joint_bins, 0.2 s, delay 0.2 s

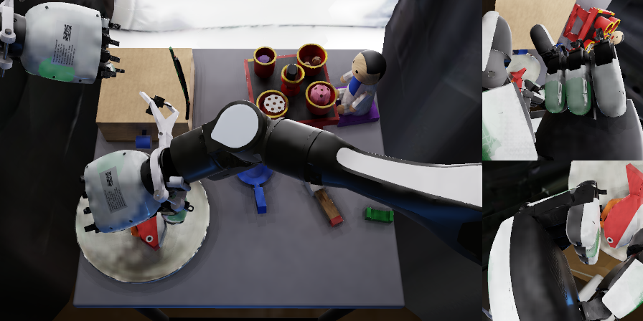R joints -16 -100 86 -115 39 15, 355 132 47, -51 -7 -86, 15 -99 -1, 49, tips 36 107 76, 38 32 83, 11 74 12, 24 73 -4, 37 72 -19. L joints 10 -72 116 111 -79 14, 561 223 129, -8 0 -100, 0 -100 0, 27, tips 50 -100 60, 49 -48 63, 29 -76 1, 46 -71 -7, 57 -73 -27. Camera 149 0 702, 41 0 -91, 0 -100 0

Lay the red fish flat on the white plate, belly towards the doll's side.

127 125 132 129 128 127 91 128 128 128 128 128 128 128 128 128 128 128 128 128 128 128 128 128 128 128 128 128 85 128 128 128 128 128 128 128 128 128 128 128 128 128 128 128
